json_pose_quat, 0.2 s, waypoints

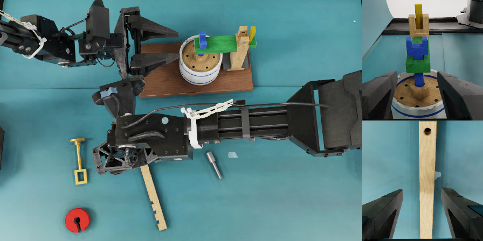R -12 89 38, 0 3 -100, 31 -95 -3, 35. L 194 19 131, 8 -100 -2, -100 -8 -3, 39. Camera -157 4 837, 27 0 -96, 0 -100 0
{"right": {"position": [-0.012, 0.089, 0.038], "rotation": [0.015, -0.987, -0.158, -0.003], "gripper": 0.035}, "left": {"position": [0.194, 0.019, 0.131], "rotation": [0.469, 0.517, -0.491, 0.520], "gripper": 0.039}}

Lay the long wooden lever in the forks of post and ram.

{"right": {"position": [-0.012, 0.085, 0.014], "rotation": [0.002, -0.987, -0.160, 0.002], "gripper": 0.036}, "left": {"position": [0.194, 0.020, 0.131], "rotation": [0.468, 0.517, -0.493, 0.519], "gripper": 0.041}}
